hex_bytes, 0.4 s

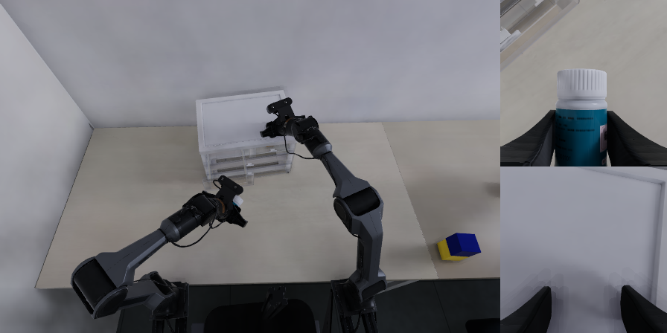R 83 774 643, -30 70 65, 91 0 42, 51. L -67 826 346, 25 89 39, 80 4 -59, 35. Camera 1018, -1 85 52, 100 1 0

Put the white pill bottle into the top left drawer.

80080080080080080077DA676BB6E19A78414EDFFF
